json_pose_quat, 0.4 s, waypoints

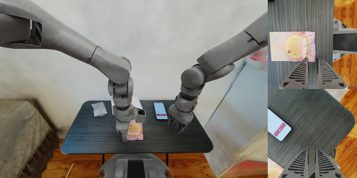R 222 -203 59, 0 0 -100, -77 -64 0, 23. L 205 58 20, 0 0 -100, -100 1 0, 31. Base. Camera -112 23 575, 81 -2 -59, -1 -100 1
{"right": {"position": [0.222, -0.203, 0.059], "rotation": [0.000, 0.906, -0.423, 0.002], "gripper": 0.023}, "left": {"position": [0.205, 0.058, 0.020], "rotation": [0.001, -0.705, 0.709, -0.002], "gripper": 0.031}, "base": [0.000, 0.000, 0.000]}

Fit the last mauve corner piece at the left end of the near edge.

{"right": {"rotation": [0.000, 0.906, -0.424, 0.002], "gripper": 0.024}, "left": {"position": [0.208, 0.061, 0.028], "rotation": [-0.002, -0.686, 0.728, 0.001], "gripper": 0.023}}
